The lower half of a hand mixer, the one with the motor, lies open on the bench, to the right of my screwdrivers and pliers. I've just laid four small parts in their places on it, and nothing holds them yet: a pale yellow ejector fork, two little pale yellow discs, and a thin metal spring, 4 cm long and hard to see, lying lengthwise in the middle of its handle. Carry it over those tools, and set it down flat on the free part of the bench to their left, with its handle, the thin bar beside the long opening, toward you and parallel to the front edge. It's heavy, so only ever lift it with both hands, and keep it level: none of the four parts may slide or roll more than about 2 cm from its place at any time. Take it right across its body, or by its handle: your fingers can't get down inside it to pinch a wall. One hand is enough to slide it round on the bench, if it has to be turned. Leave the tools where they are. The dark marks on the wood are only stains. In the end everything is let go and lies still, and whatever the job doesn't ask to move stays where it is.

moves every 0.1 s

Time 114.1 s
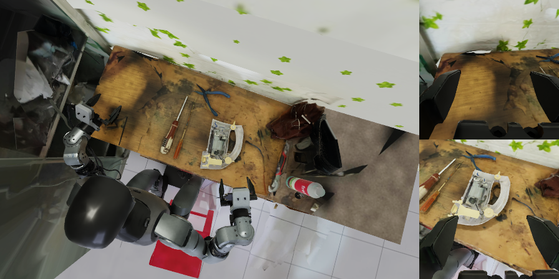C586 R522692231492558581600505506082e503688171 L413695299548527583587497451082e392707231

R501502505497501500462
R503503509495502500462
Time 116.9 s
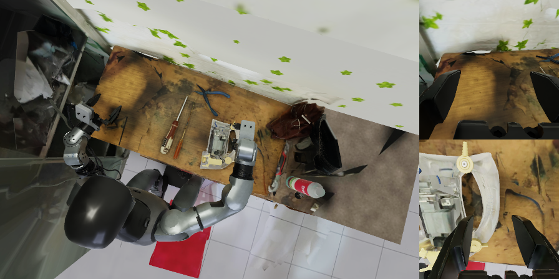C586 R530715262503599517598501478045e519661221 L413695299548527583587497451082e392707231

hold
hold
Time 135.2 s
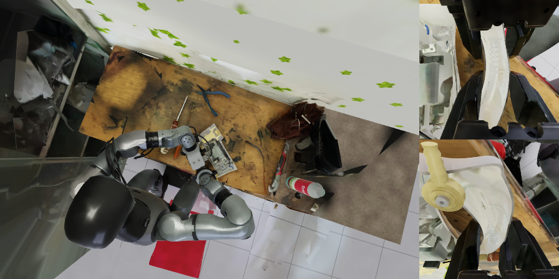C586 R492729239485595527413500452027e521648208 L489727242526576441409499459028e433682260

R499487500 L501486500
R498482501 L500481500
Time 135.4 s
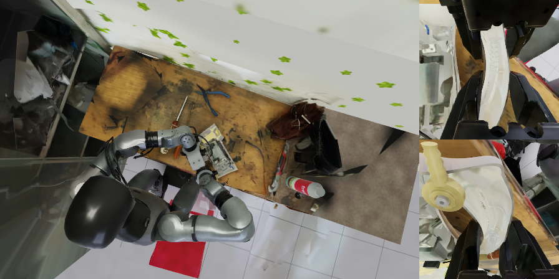C586 R493727239485595527413500452027e521647207 L489725242526576441409500459028e433681260

R497477501 L499477500
R496476500 L498475500
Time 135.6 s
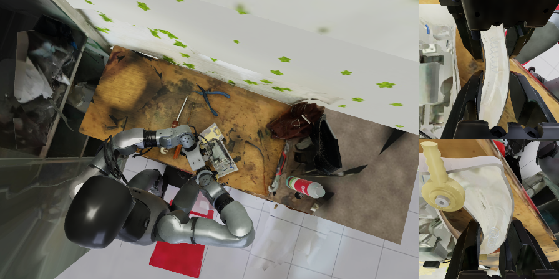C586 R493722239485595527412500452027e521645203 L489720243526576441409500459028e432679262

R491476502500498501490 L494475501500498500490
R487476503500497501490 L489476502500497500490
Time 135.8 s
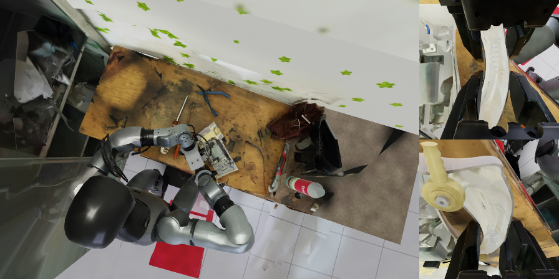C586 R492719239485595527412500452027e520643201 L489717243527576441409500459028e432677263

R480480505500495501490 L483479504499495500490
R477483506500494501490 L479483505500494500490
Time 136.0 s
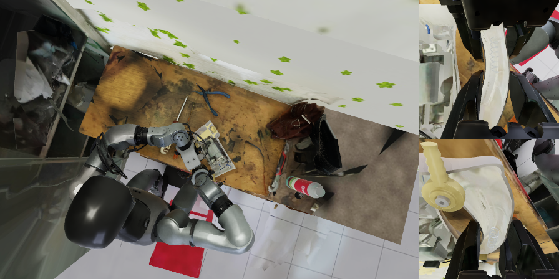C586 R488715240484595527414500449027e520642203 L485713244529576442410500456028e427676265

R471490509500492501490 L473489507500492500490
R468494510500491500490 L470494508500491500490
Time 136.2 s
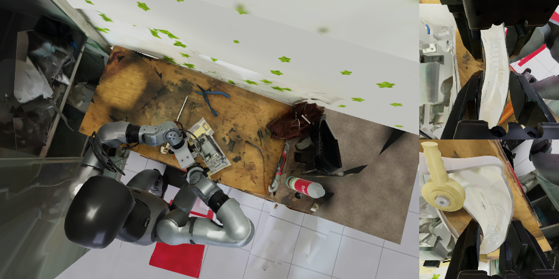C586 R483713242483595526417500444027e519641208 L479711245531576443413499451028e421675267

R464497512500490501490e492502543 L466497510500490500490
R462498513500490501490e489505543 L464497511501490499490
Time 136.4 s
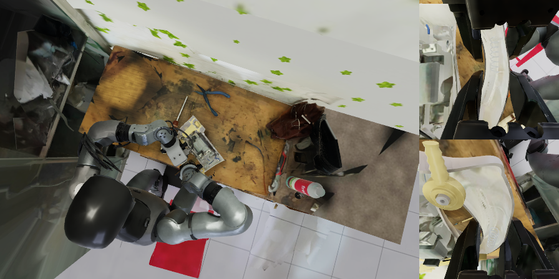C586 R476713244481595524421500438027e517641216 L472711247534576445416497445028e413676268

R459497516501489501490 L461497512501489498490
R458497517501488500490 L460496514501488498490
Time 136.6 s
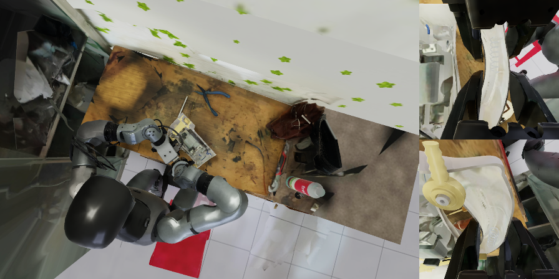C586 R469713246479595523426500432027e514642225 L465711249538576447421497439028e404676268

R456497518501488501490 L459496514501488498490
R456497519501488501490 L458495515502487498490
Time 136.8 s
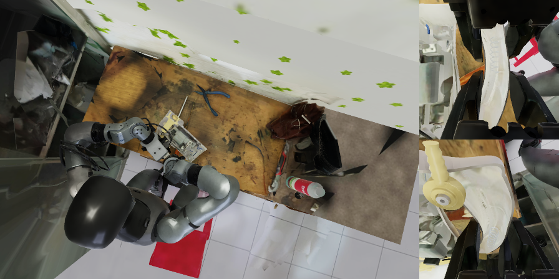C586 R463713248477595521431500428028e509642231 L458712251541576449425496434028e397675267

R455497520501488501490 L458495517502487498490
R455497521501488500490 L459495518502488498490
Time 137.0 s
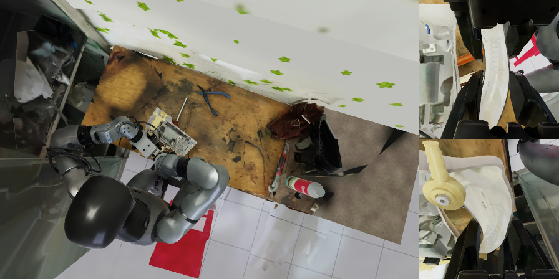C586 R453713252475595519439500421028e501642239 L448712254546576454433496426028e385673261

R457497521500488500490e464505523 L460495518503488497490
R457496520500488501490e464506519 L461494519503488497490
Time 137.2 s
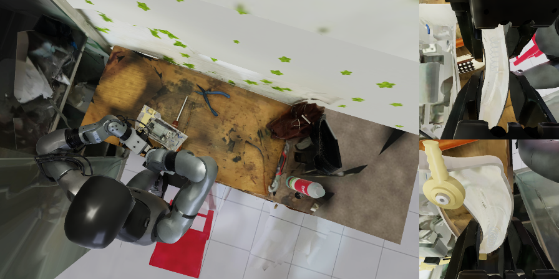C586 R447714254474595518444500417028e495643242 L442712256548576457438496422028e379670257

R459496520500489501490 L463494519503489497490
R461497521501489500490 L464494520503489497490
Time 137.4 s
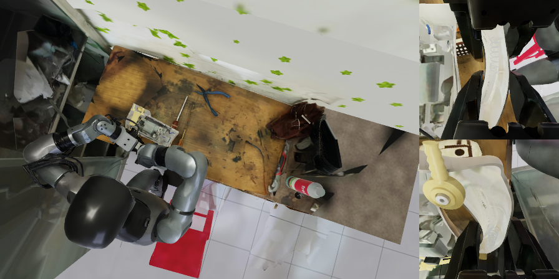C586 R437714257472595514452499412028e487644246 L432712258552577462445495417028e373665251

R463501521501489500490 L467498519503490496490
R465505520501490500490 L469502519503490496490
